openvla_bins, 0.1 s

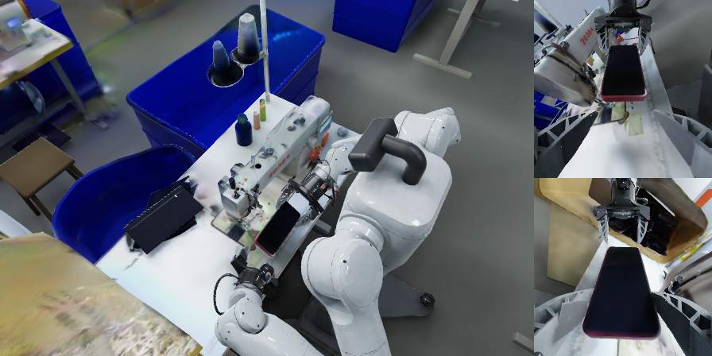R 65 120 1107, -68 73 0, -72 -68 -13, 78. L -24 238 1020, 16 -37 92, 72 67 14, 78. Camera 1091, -1 -58 -82

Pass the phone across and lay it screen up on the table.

128 128 128 128 128 128 201 130 123 133 129 128 127 255
